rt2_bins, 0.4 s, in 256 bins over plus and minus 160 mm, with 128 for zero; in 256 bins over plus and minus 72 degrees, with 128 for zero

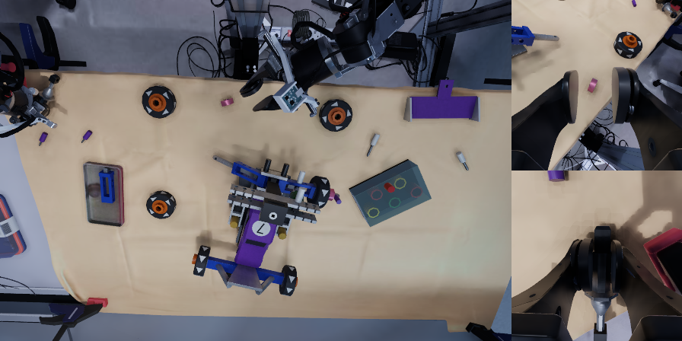R 213 -510 11, 25 -22 -94, -64 -77 1, 16. L 172 -5 155, 49 -79 -36, -77 -59 24, 29. Camera 120 12 679, 34 -2 -94, -2 100 -2

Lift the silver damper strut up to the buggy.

0 127 128 129 128 128 128 255 128 128 128 128 128 128 171
